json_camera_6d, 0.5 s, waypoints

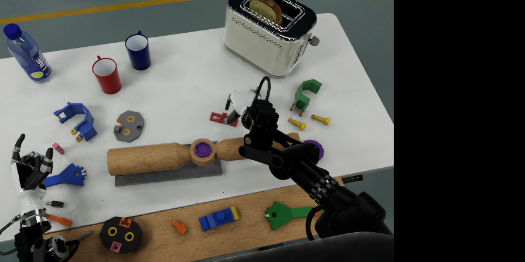R 83 -48 970, -69 19 70, 21 -88 44, 33, tips -59 122 176, -65 178 194, -64 126 142, -82 132 131, -102 138 120. L -375 31 785, 33 -93 -17, -80 -37 47, 92, tips 17 99 181, 14 222 182, 28 136 142, 50 141 136, 71 145 129. Camera 867, 0 -46 -89
{"right": {"position": [0.083, -0.048, 0.970], "rotation": [-0.694, -0.446, -0.565, 0.206, -0.875, 0.438], "gripper": 0.033, "thumb": [-0.059, 0.122, 0.176], "index": [-0.065, 0.178, 0.194], "middle": [-0.064, 0.126, 0.142], "ring": [-0.082, 0.132, 0.131], "little": [-0.102, 0.138, 0.120]}, "left": {"position": [-0.375, 0.031, 0.785], "rotation": [0.502, 0.023, 0.865, -0.800, -0.367, 0.474], "gripper": 0.092, "thumb": [0.017, 0.099, 0.181], "index": [0.014, 0.222, 0.182], "middle": [0.028, 0.136, 0.142], "ring": [0.050, 0.141, 0.136], "little": [0.071, 0.145, 0.129]}}

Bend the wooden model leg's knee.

{"right": {"position": [0.081, -0.044, 0.979], "rotation": [-0.695, -0.448, -0.562, 0.205, -0.873, 0.442], "gripper": 0.000, "thumb": [-0.058, 0.127, 0.175], "index": [-0.066, 0.169, 0.193], "middle": [-0.064, 0.126, 0.142], "ring": [-0.082, 0.132, 0.131], "little": [-0.102, 0.138, 0.120]}, "left": {"position": [-0.375, 0.031, 0.785], "rotation": [0.502, 0.023, 0.865, -0.800, -0.367, 0.474], "gripper": 0.092, "thumb": [0.017, 0.099, 0.181], "index": [0.014, 0.222, 0.182], "middle": [0.028, 0.136, 0.142], "ring": [0.050, 0.141, 0.136], "little": [0.071, 0.145, 0.129]}}
